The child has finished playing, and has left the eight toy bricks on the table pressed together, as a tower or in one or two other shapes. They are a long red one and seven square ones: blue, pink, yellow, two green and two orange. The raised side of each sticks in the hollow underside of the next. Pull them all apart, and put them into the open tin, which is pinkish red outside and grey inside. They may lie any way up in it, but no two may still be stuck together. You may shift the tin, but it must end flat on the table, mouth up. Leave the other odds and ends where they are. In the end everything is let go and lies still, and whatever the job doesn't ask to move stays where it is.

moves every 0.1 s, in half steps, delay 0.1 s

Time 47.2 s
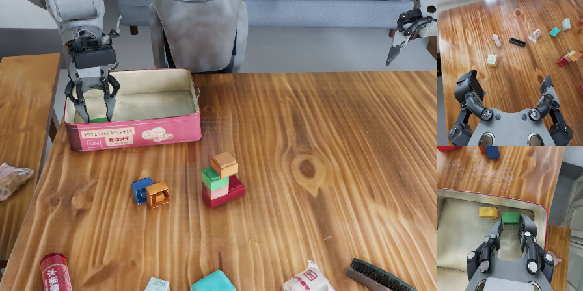C539 R446622415522570433405499468033e367545488 L579578386483559421403503523121e560571502

R500504500500500500509
hold
Re502504511
Re502504511
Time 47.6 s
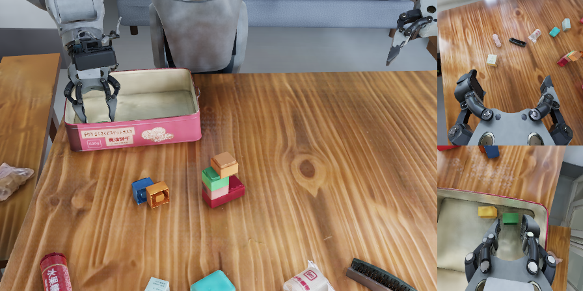C539 R446623414522570433405499468043e367545488 L579578386483559421403503523121e560571502

hold
hold
hold
R500466500
R500432498
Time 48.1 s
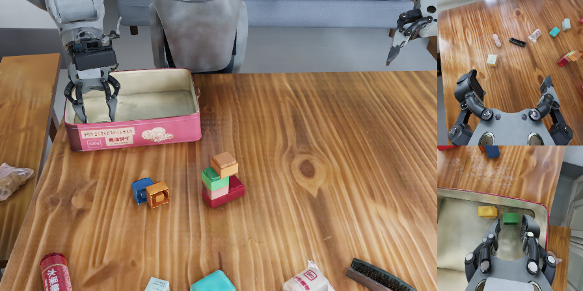C539 R446622415522571433405499468043e367545488 L579578386483559421403503523121e560571502

R510422480
R519430465496496499500
R531456447496494499500e517524485
R537480436496494499500e532544484
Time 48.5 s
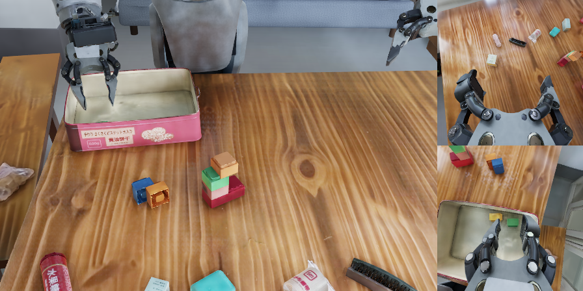C539 R449610411523571434406499466043e366543485 L579578386483559421403503523121e560571502

R542494433498496498500
R542494433498494500500
R543492431496494499500
R544494433498494500500
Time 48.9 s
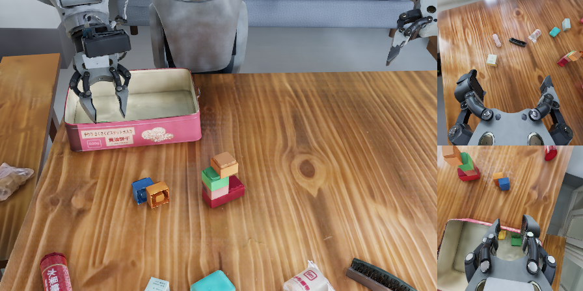C539 R457609399526571435408499462043e373551480 L579578386483559421403503523121e560571502

R544496435498494500505
R541496437498494500505e545532468
R526498460e532522484
R521504468498498498500
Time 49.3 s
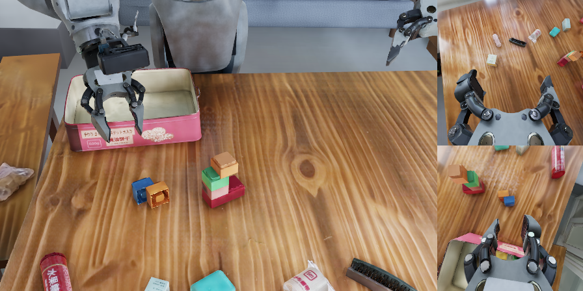C539 R465609388529571436410499457047e381556473 L579578386483559421403503523121e560571502

R520512469
R517514469500496500500
R517510477
R509512484
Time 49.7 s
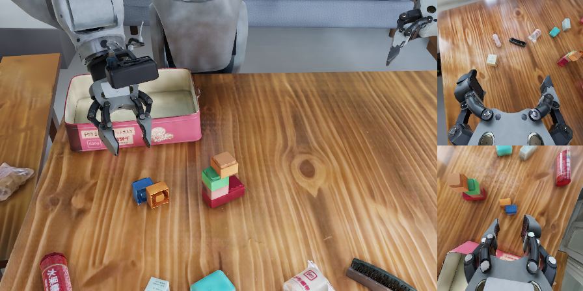C539 R468612382531571436411499455048e385559470 L579578386483559421403503523121e560571502

R508514489498498500500
R506514493
R503512495500498500500
R503512495
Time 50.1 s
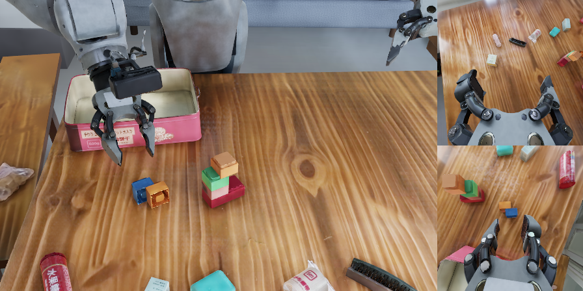C539 R470614380532570436411499454048e387560469 L579578386483559421403503523121e560571502

R504512493
R503510495500498500500
R503504496
hold
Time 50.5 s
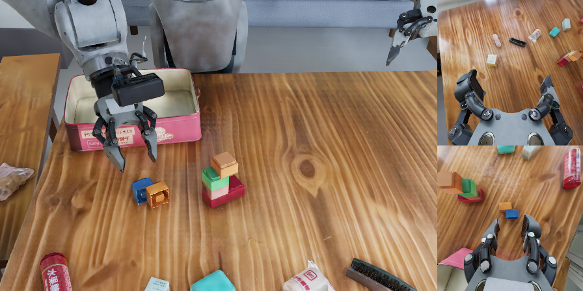C539 R471617379533570437412499453048e388560468 L579578386483559421403503523121e560571502

hold
hold
R504518493500496500500
R505536487
R503542486502496500500
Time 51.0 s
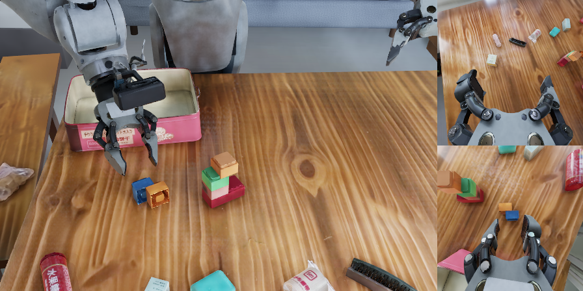C539 R471619378534570437413499451048e389561468 L579578386483559421403503523121e560571502

R505540487502494500500
R502522490500496500471
R500508498500500500471
R500500500500500500482
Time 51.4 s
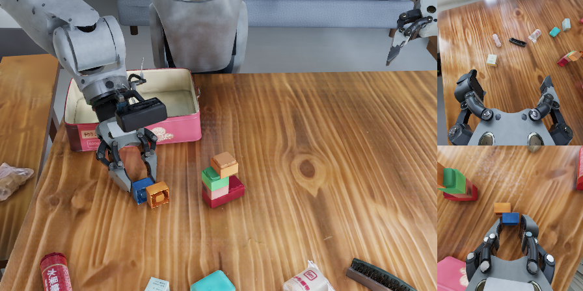C539 R472625376536570439414499449035e391562467 L579578386483559421403503523121e560571502

R500500500500500500487
R500500500500500500487
R500500500500500500487
R498498502514500509490
R497496504529500518490
R500492502532500521490
